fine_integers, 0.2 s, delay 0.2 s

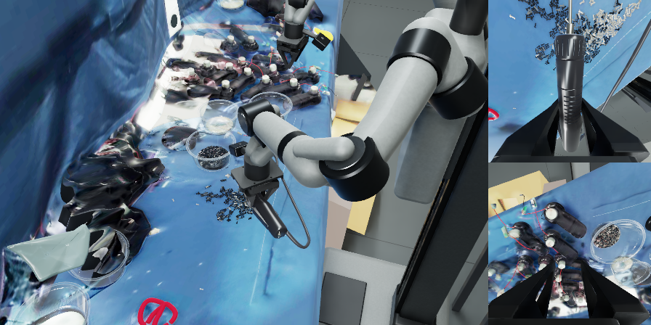R 389 -329 148, 0 -1 -100, 17 99 -1, 43. L 329 211 95, -2 0 -100, -72 -69 2, 33. Camera 121 926 900, 23 -70 -68, -95 -32 0
38927,-32893,14778,2678,31286,-126,4265,32921,21135,9525,28819,-12229,-241,3338

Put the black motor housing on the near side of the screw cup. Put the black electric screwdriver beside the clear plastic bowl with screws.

38710,-34555,14607,2596,31362,-144,4388,31903,9571,9888,26574,-16633,29,0
